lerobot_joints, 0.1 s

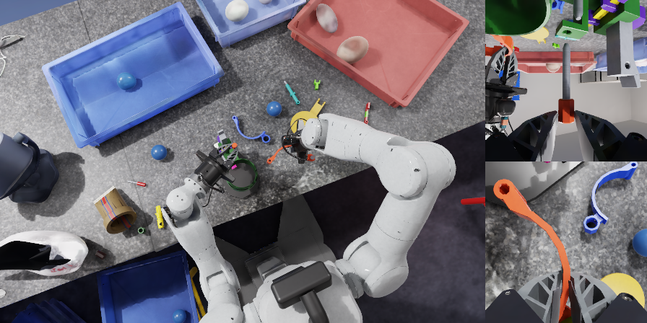R joints 54 -69 -89 -110 97 8 21, 421 -230 152, 21 16 -96, 90 -41 13, 7. L joints 72 -91 -90 -110 -160 -42 75, 473 -19 269, 45 -86 -25, 89 46 1, 16. Camera 191 77 1257, 22 -10 -97, -41 -91 0
{"right_j1.pos": 54.3, "right_j2.pos": -69.2, "right_j3.pos": -88.6, "right_j4.pos": -110.1, "right_j5.pos": 97.4, "right_j6.pos": 7.8, "right_j7.pos": 21.1, "right_grip.pos": 10, "left_j1.pos": 72.4, "left_j2.pos": -90.5, "left_j3.pos": -89.5, "left_j4.pos": -110.0, "left_j5.pos": -160.4, "left_j6.pos": -42.3, "left_j7.pos": 74.8, "left_grip.pos": 20}

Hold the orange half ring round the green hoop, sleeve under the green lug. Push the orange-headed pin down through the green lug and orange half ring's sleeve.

{"right_j1.pos": 53.9, "right_j2.pos": -69.1, "right_j3.pos": -86.6, "right_j4.pos": -109.7, "right_j5.pos": 103.8, "right_j6.pos": 11.3, "right_j7.pos": 20.0, "right_grip.pos": 0, "left_j1.pos": 72.4, "left_j2.pos": -90.5, "left_j3.pos": -89.5, "left_j4.pos": -110.0, "left_j5.pos": -160.4, "left_j6.pos": -42.3, "left_j7.pos": 74.8, "left_grip.pos": 0}
